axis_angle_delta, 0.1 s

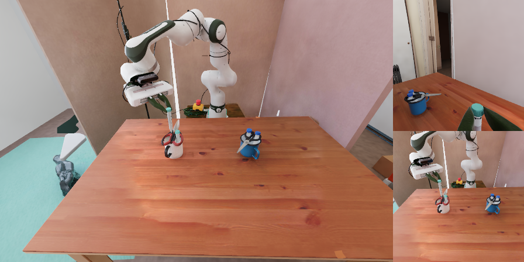R 554 -291 230, 71 63 -32, 66 -75 -2, 20. Camera 1112 -184 490, -83 1 -55, 3 100 -4

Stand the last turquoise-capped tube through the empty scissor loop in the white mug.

position: 0.4 -0.8 0.3; rotation: 0.51 -0.81 0.27 1.9; gripper: 0.0
